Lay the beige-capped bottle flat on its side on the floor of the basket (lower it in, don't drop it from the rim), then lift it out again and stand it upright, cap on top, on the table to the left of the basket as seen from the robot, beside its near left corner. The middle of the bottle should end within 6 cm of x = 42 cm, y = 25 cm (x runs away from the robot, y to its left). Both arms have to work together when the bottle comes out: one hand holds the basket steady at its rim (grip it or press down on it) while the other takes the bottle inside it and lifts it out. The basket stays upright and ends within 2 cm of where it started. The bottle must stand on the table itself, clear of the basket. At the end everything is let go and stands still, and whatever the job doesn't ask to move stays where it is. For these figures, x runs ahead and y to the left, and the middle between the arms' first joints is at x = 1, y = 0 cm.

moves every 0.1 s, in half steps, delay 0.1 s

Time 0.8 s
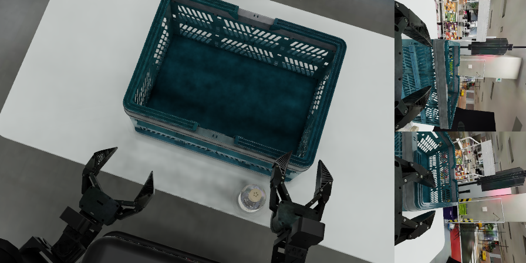C577 R560762300523524594596509475059e547737153 L475777302556502583583496444094e390734196

R510494512488500501500 L536526480499514502500
R508492514488500501500 L536528480499514504500
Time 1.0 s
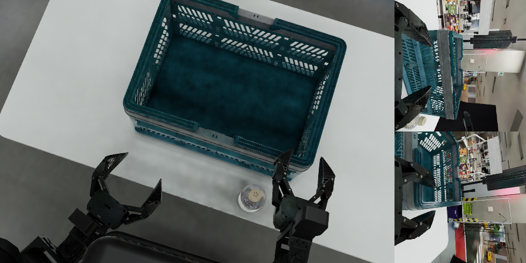C577 R561762301523530593596508474059e550738156 L480781299561503579579497439094e391736198

R513502515480502501500 L546536473499518504500
R516494519482502503500e528524555 L554542470497522505500
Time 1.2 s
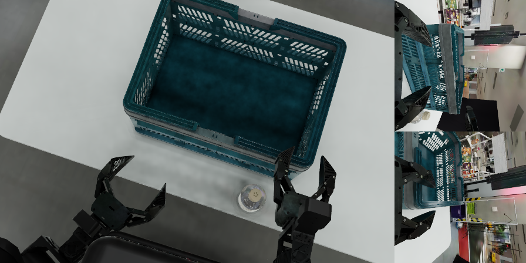C577 R562763302522537590596507473059e551740159 L483784297565504576576498435094e391737200

R512490513490500501500e527512536 L536528482499514502500
R514494513487500499500 L536528482499514504500
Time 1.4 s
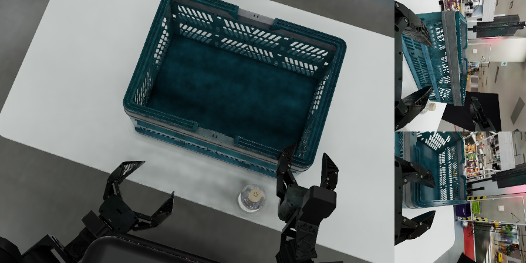C577 R564763303523543588596507472059e553742164 L488788294570506571571498430094e392739202

R513502515482500503500 L548536472497518505500
R516494520482502503500 L554540470497520505500
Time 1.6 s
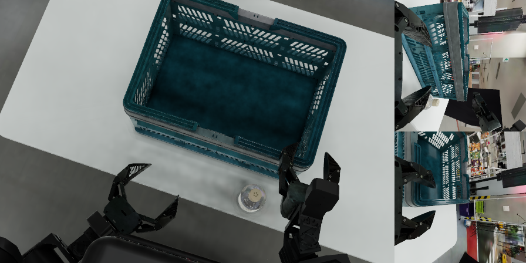C577 R564764304522549584596505472059e554744169 L492791292574507567567499426094e393740203

R513492515488502501500 L536528480499514502500
R512498520490500501500e519508555 L534528480499514502500
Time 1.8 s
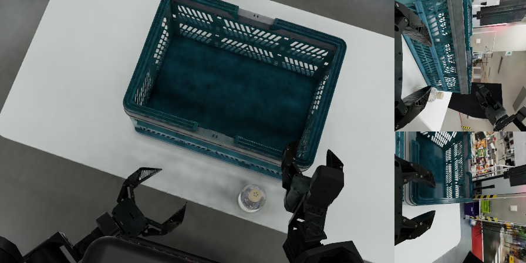C577 R566764305522554581596504471059e554747177 L497795289578509562563499422094e395742205

R514512519484500502500e526506563 L546536473499518504500
R519514524484502500500 L556540470499520504500
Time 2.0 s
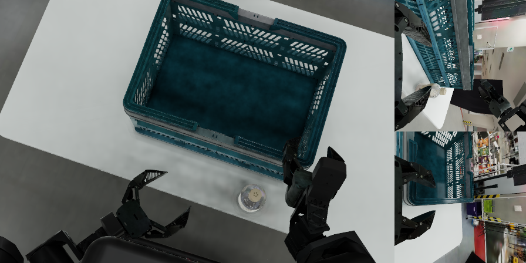C577 R566765307521559578596504471059e555748182 L501798287581510558558499419094e396743207

R513506517490502501500 L536528482499512502500
R505512519492500502500 L536528482499514502500
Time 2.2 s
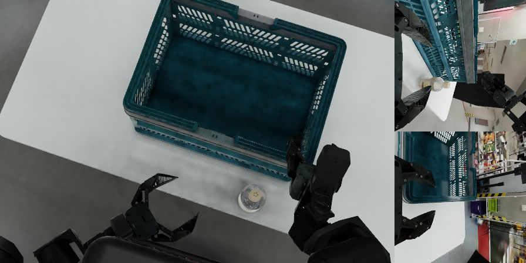C577 R568767309522563575595502470059e556749189 L506801284584512553553500415094e398745209

R510526522492500502500e539490527 L546536473497520505500
R509532525490500503500e549486526 L554540470499520504500
